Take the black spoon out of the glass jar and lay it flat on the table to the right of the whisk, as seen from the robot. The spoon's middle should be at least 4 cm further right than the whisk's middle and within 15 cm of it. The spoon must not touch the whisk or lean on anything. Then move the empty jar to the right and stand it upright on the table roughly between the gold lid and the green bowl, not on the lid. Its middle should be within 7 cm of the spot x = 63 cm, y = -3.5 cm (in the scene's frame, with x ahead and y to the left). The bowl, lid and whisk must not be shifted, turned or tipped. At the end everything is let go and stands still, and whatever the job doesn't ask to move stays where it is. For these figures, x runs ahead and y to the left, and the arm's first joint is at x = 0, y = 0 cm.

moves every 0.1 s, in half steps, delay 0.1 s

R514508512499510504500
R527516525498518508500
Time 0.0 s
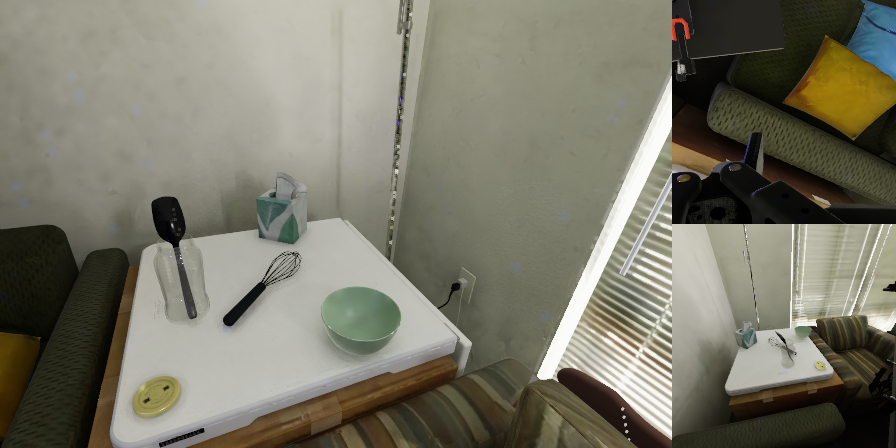C527 R370515317469595498426477564088e369435203

R547528542497532514500
R560536558495542519500
R548530549496534517500
R549532553495536519500
R549530559495540519500
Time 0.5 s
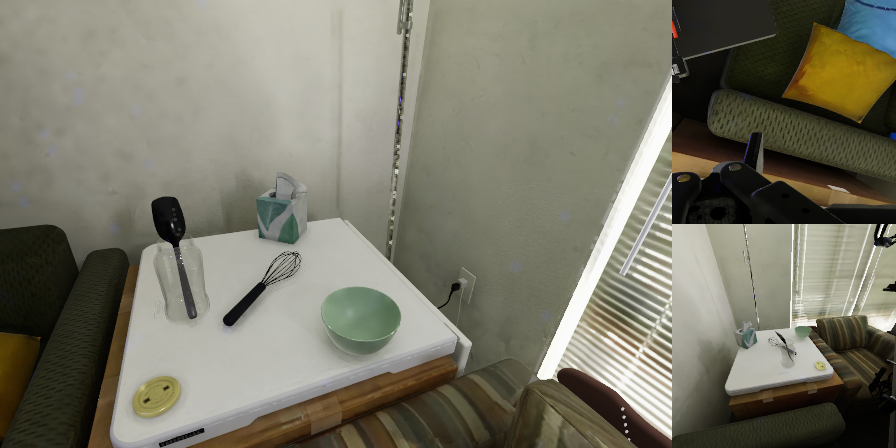C527 R379521324461592501441474577088e371433210

R539518551496534516500
R546520557496538516500
R552522564496542517500
R542514556498534516500
R549518559496536517500
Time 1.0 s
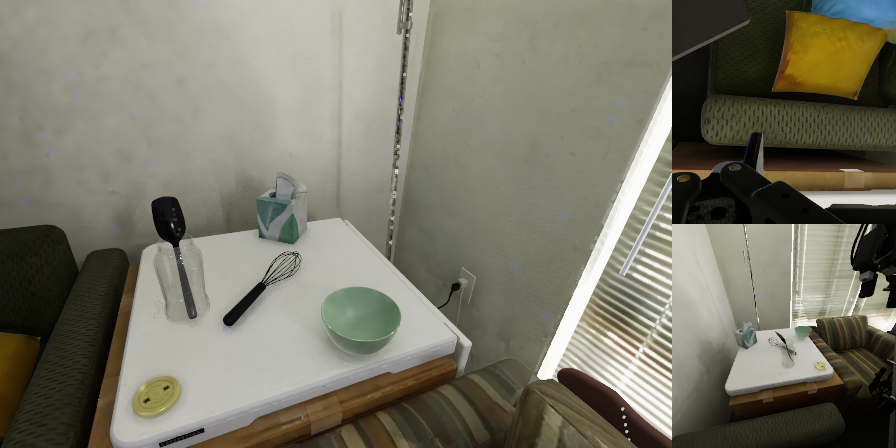C527 R388527332453588509464471589088e375430221

R556522565495540519500
R546516557496534516500
R553520560496536517500
R558524566496540517500
R548516557496534516500
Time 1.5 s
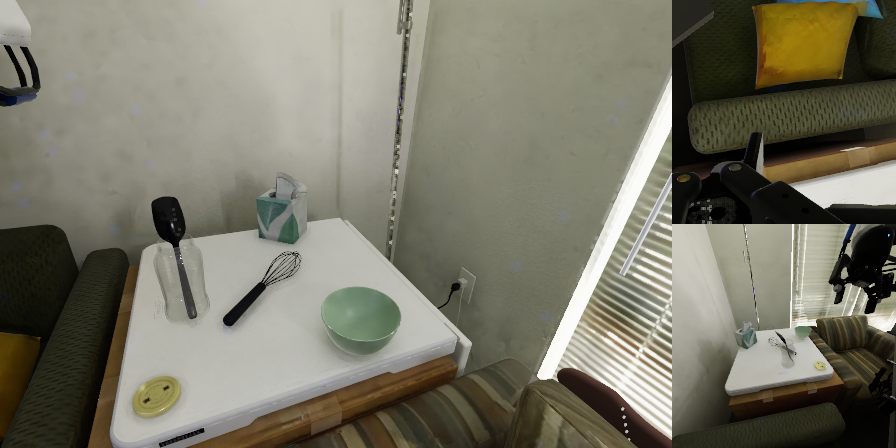C527 R396532339448584517484471594088e380429229

R553522560496536516500
R558524566496540517500
R548518557496534516500
R555522561496536517500
R562526567496542517500
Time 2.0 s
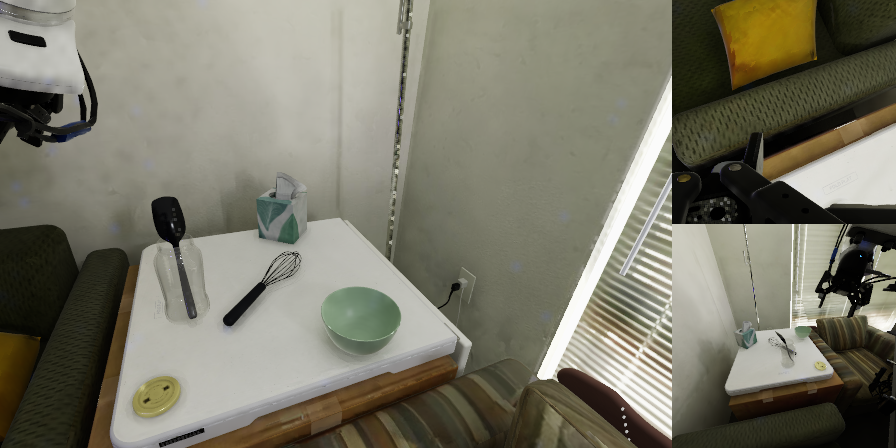C527 R404537347445579525506474596088e386429239

R552518558496534516500
R557524559496536516500
R562526565496540517500
R552520556496534516500
R557524559496538517500
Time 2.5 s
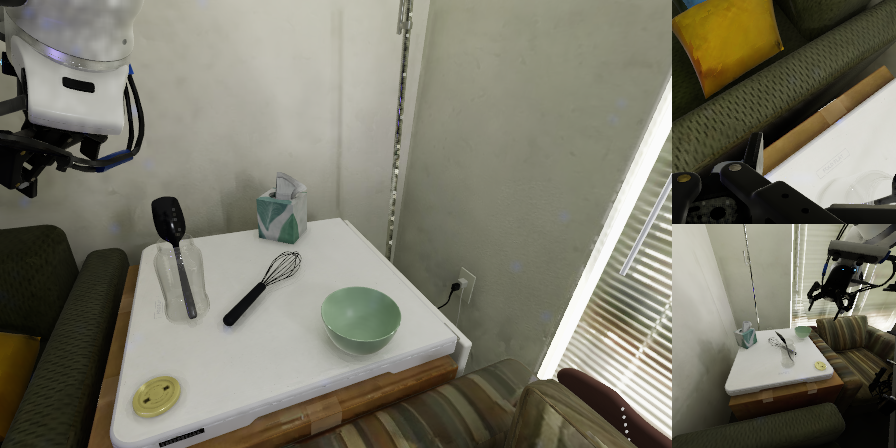C527 R413542355444575536529478593088e393430247

R562530567496542517500
R552522558497534514500
R555528561494536515500
R560532566494540517500
R552524556496534516500
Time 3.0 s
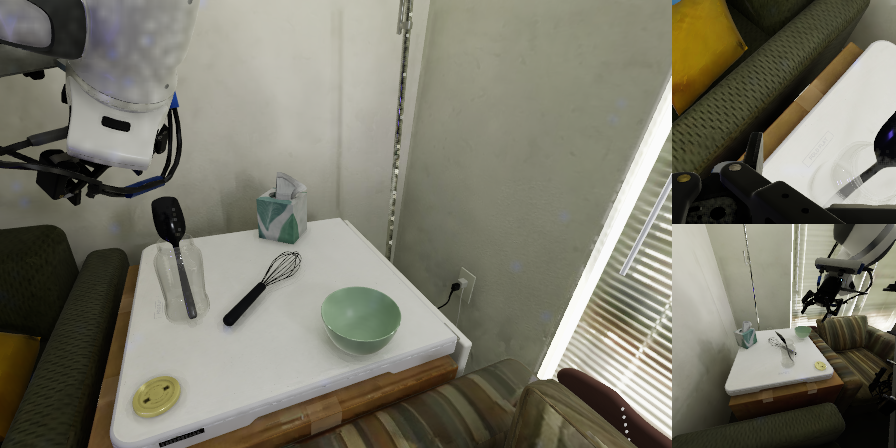C527 R422549364446571546552485584088e399434256

R555532561496536517500
R558538566496540517500
R550530558497534514500
R546534557497534514500
R540532553497532514500
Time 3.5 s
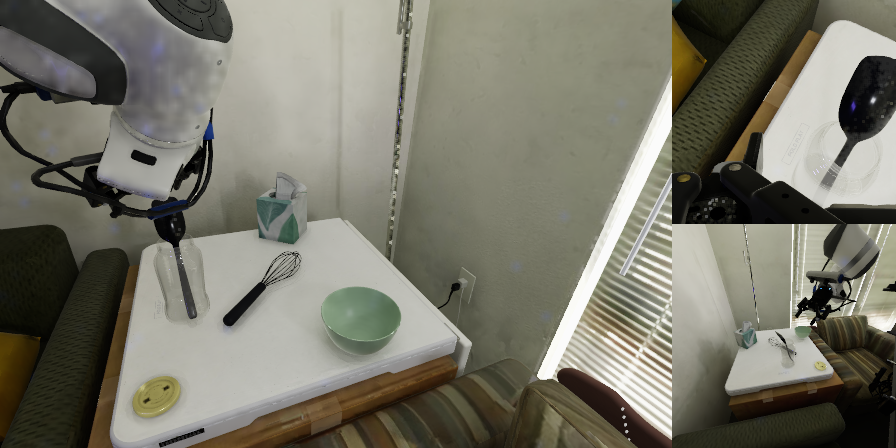C527 R429555371450568554567491574088e404437263

R537530552497532514500
R532526547497526512500
R522522543498524510500
R515518539498520508500
R510516535499518506500
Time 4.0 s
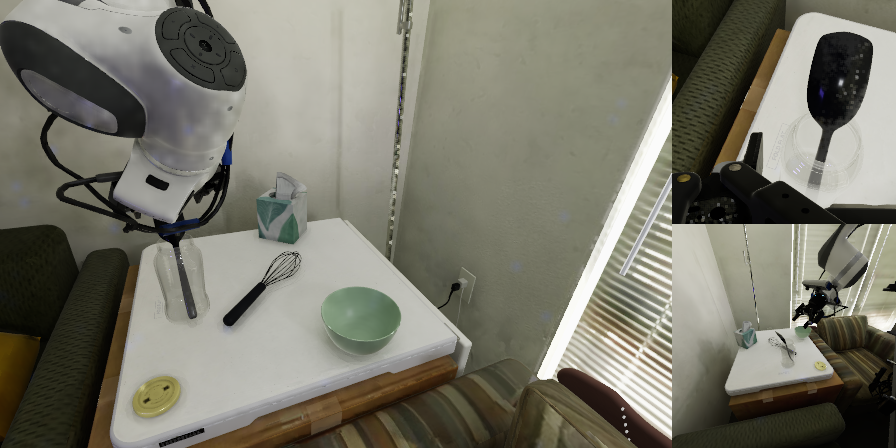C527 R433561376453565559577498563088e407441268

R508514533499516506500
R507512531499516506500
R507512531499516506500
R507512531499516504500
R508508527497512503500
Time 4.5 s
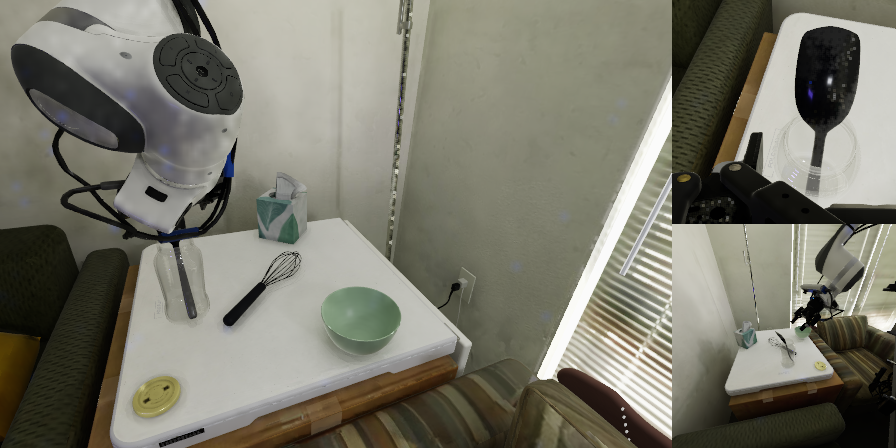C527 R433564379455564562581501558088e408442270

R507502522498510501500
R507498520500508502500
R508496518500506500500
R506496518
R506496518
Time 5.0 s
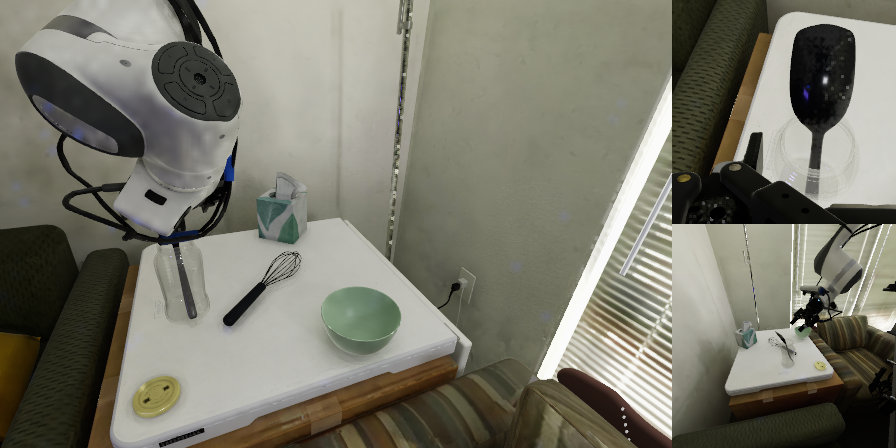C527 R434565380456564563583501556088e409443272

R504496516
R501498511
R501500504
hold
hold
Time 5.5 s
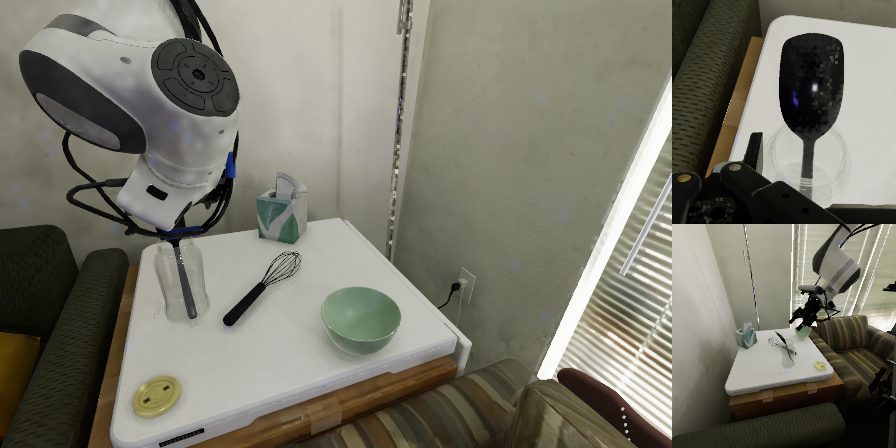C527 R434564382457565563584501555088e408444272

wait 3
R485512513
R471524528500498498500
R457536543
R453544548503496497500
R460542546503496495500
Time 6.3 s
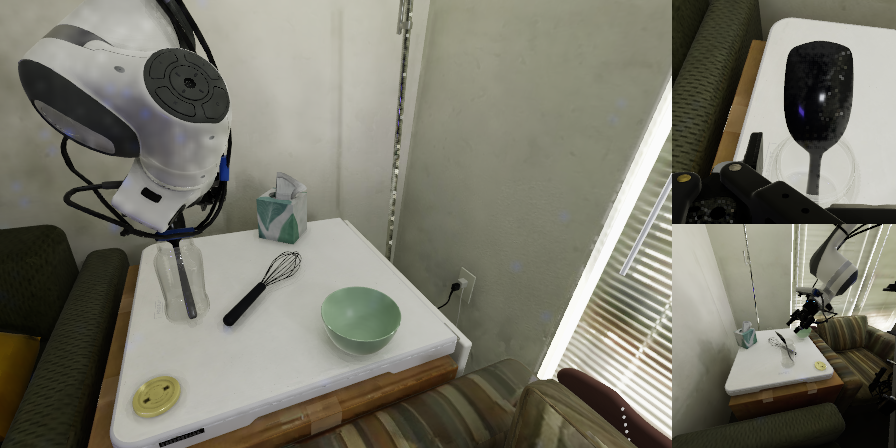C527 R429568386457565563584502554088e408445275

R472538538503494495500
R482530531503496495500
R489524526505496497500
R493520521505496497500
R495516519503496497500
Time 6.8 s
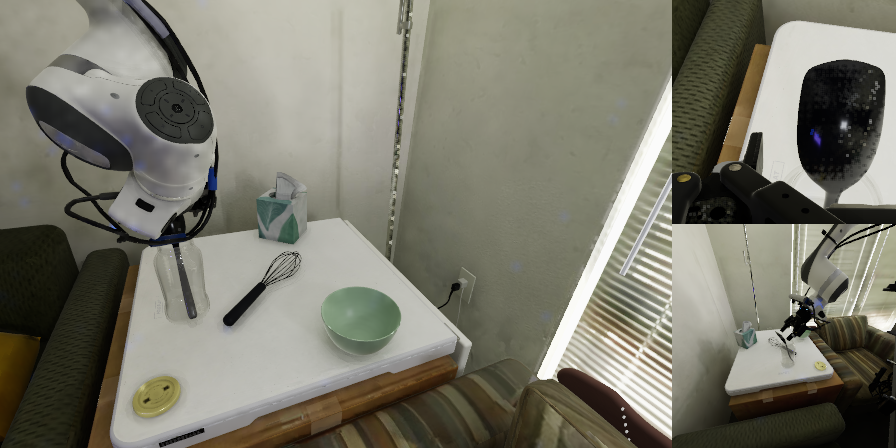C527 R424574392457565563583501555088e409449281

R496516517503498495500
R494514517503498495500
R492514517
R493512513
R498508510
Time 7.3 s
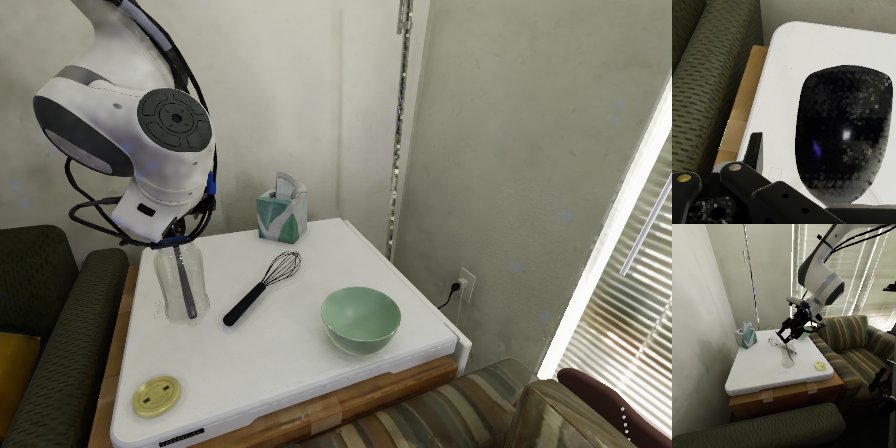C527 R422576394457565563583501555088e409451283

R501504506
R501502504
hold
hold
hold
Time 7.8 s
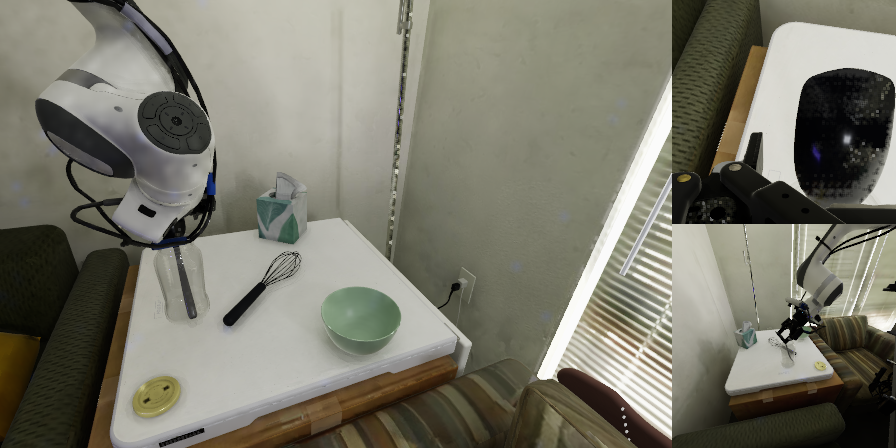C527 R422576395458565563583500556088e409452283

hold
hold
hold
hold
hold
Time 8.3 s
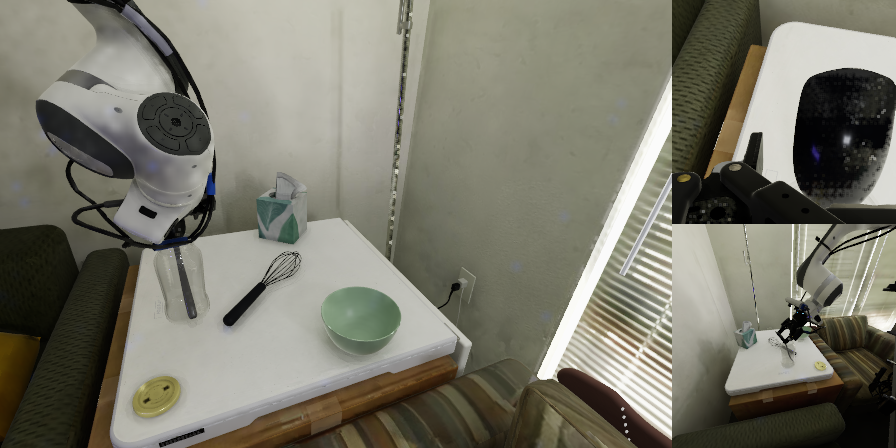C527 R422576395458565564583499556088e409452283

R500500500500500500460
R500500500500500500460
R500500500500500500460
R500500500500500500460
R500500500500500500460
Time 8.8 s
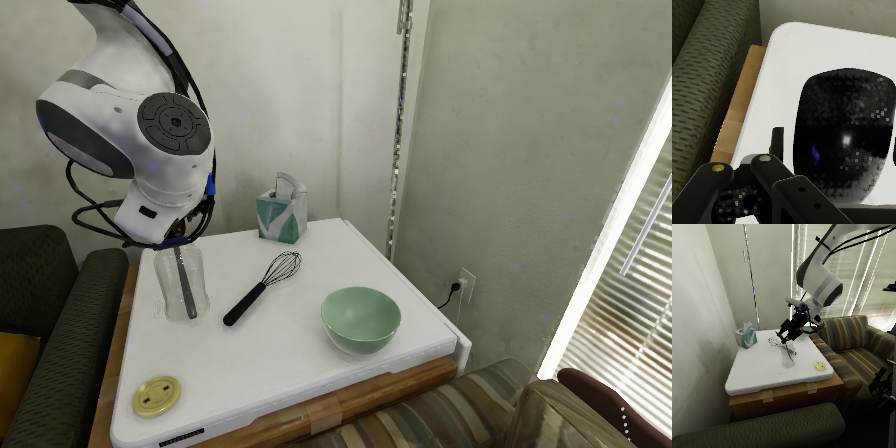C527 R422576395458565564583499556054e409452283

R500500500500500500460
R500500498500500500460
R500500498500500500460
R500500498500500500460
hold
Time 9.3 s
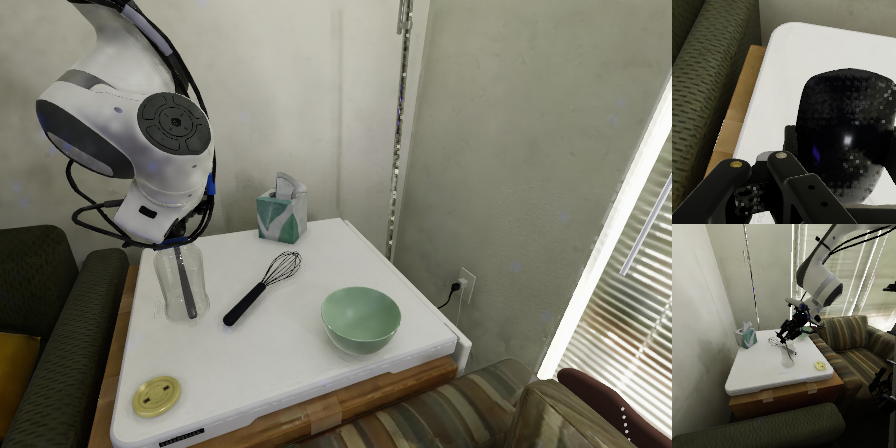C527 R422576395458565564583499556052e409451283

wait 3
R500484500
R500468500
R495434505
R490404508
R484376506
R478360505
R469358501495494503490
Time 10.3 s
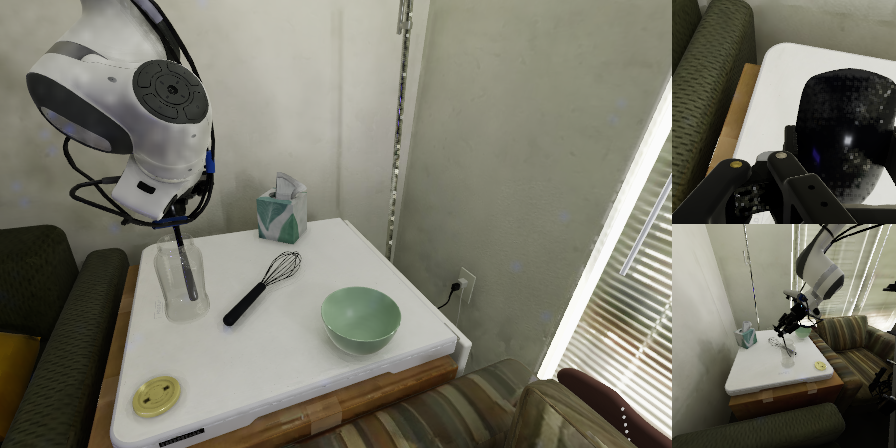C527 R422563399458563565583497556052e406447279

R464362497495488503490
R455368491493474502490
R451372488493464504490
R463382485488460499490
R476394482483458496490
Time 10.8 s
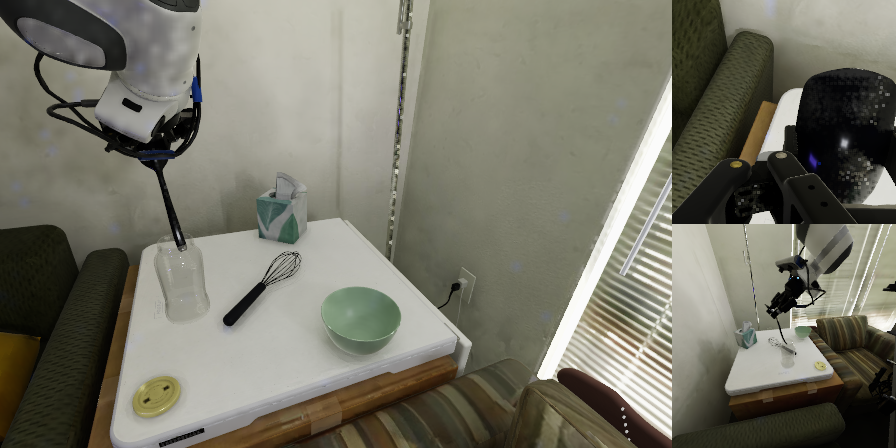C527 R414537402449565556571495570052e402441272

R504424476478458488490
R528448472473458483490
R547494468472458479490
R561532472471458476490
R565562477473458475490
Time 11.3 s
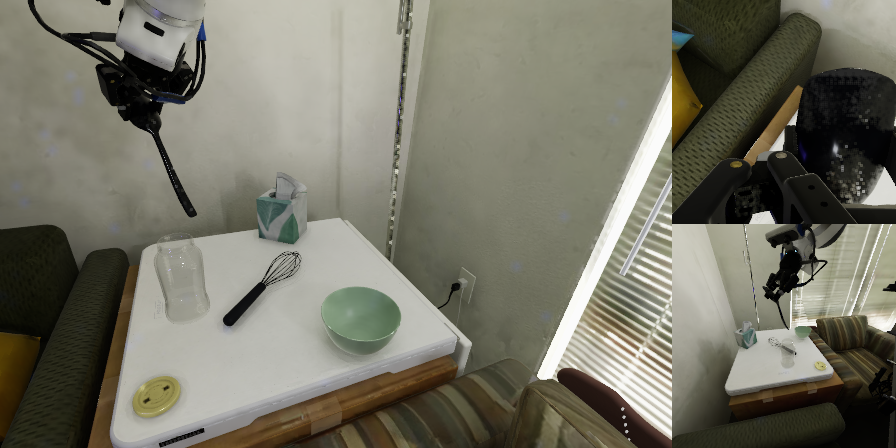C527 R418528399446576537552495585052e403442272

R567576479474458473490
R567578479476456471490
R567574479479454470490
R567570477481454469490
R570568476483454469490
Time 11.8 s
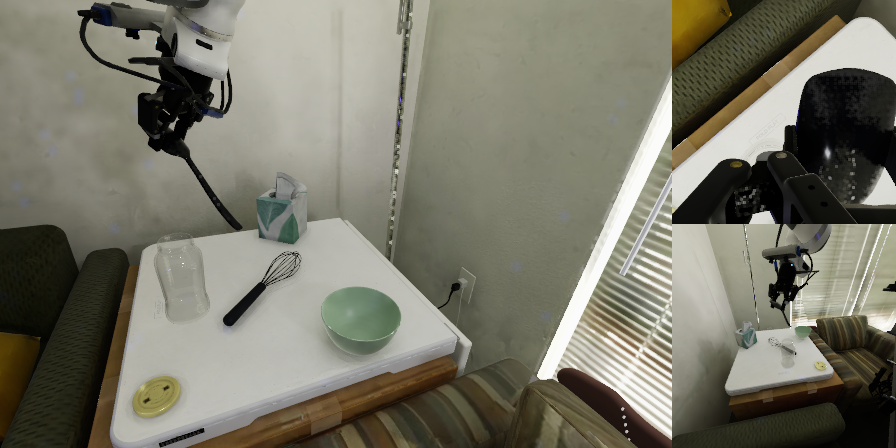C527 R428542396455588516527496596052e408450282

R570568474485454468490
R570568474485454468490
R571568472487454468490
R571568472488454466490
R573568473492454465490
